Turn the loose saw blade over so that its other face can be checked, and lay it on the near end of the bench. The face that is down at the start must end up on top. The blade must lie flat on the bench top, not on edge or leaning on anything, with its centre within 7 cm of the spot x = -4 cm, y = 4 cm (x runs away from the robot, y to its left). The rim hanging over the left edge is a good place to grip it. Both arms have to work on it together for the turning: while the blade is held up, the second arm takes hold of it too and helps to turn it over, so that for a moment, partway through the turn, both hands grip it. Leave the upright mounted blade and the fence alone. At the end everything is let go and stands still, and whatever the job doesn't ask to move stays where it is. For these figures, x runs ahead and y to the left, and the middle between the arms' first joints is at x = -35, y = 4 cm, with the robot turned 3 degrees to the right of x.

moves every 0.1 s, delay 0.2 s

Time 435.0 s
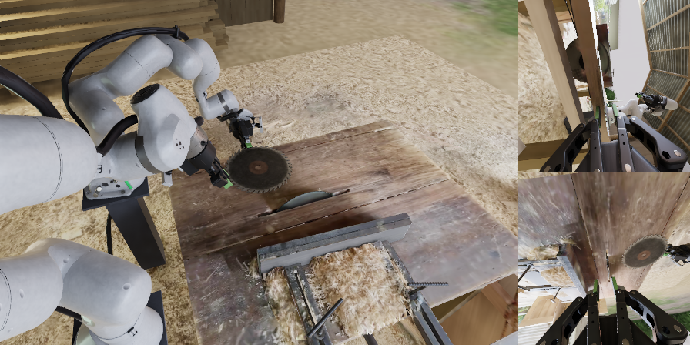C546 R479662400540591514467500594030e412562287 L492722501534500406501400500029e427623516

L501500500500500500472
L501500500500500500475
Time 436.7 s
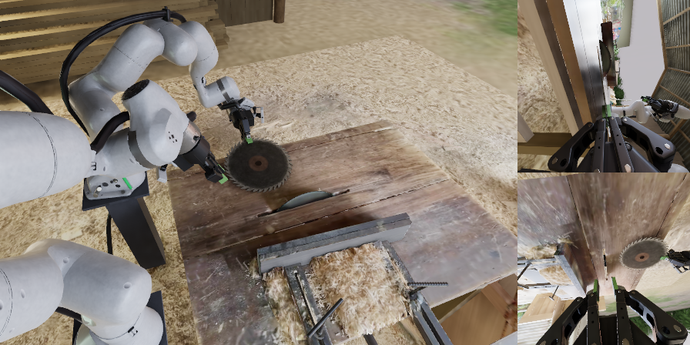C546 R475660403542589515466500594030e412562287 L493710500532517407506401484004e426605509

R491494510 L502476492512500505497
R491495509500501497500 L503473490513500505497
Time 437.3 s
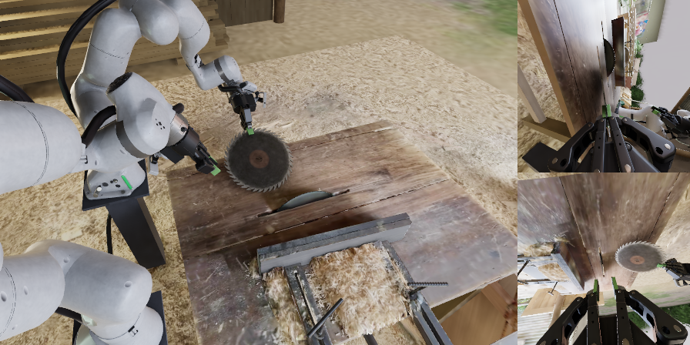C546 R469657408547587515466502594030e411561289 L494695495529542414514409460004e418581492

R491495509 L504479488513499504497
R489497510500500497500 L506477485513500504497
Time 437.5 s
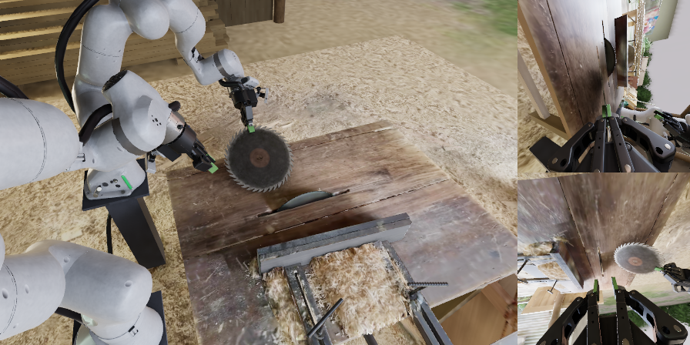C546 R468656410548586515466503594030e411561290 L495690492528550418517413453004e414574486

R490496510500500497500 L505479485513499505497
R490495510 L506481486512500504497
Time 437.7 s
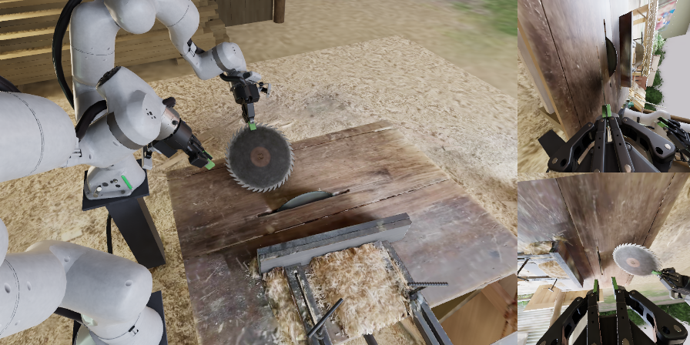C546 R466655412550585515466504594030e411560292 L496685489526558423519419445004e409569480

R491495510499501497500 L507479482513499504497
R490495510500500497500 L507482483513499505497
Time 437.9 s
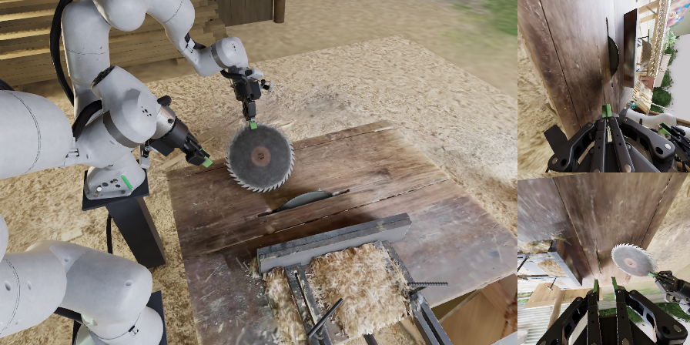C546 R464654414552584515466504594030e411560293 L497681486524566429522425438004e404566476

R490497509 L509481483512500504497
R491497509500500497500 L509481480512500503497
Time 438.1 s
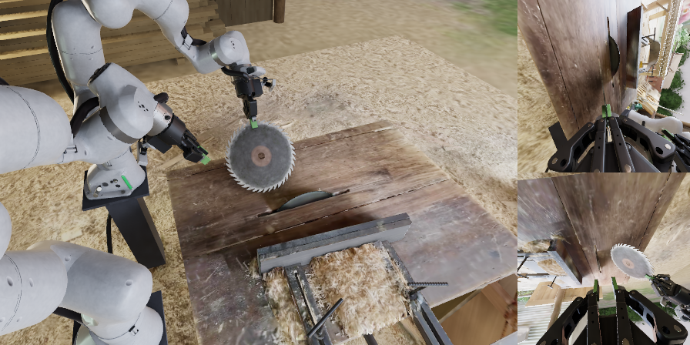C546 R462652416553583515466505594030e411560294 L498677482522572434525431432004e399563472

R491496511500501496500 L508484482513499504497
R490496511500501497500 L509483481513499504497
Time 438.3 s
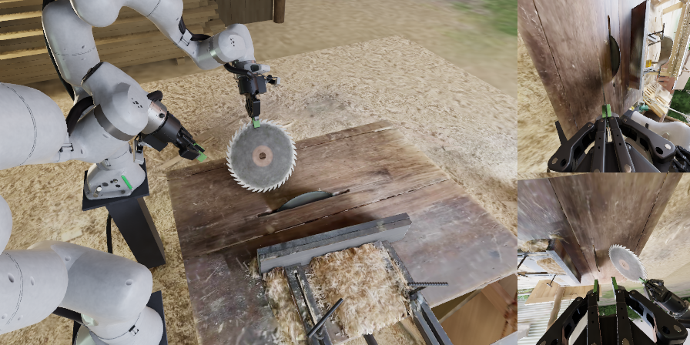C546 R460652417555582516466505594030e410559295 L500673478519578441526438426004e395560469

R490496510499500497500 L511484478513499503497
R491496510500500497500 L511487479513499504497
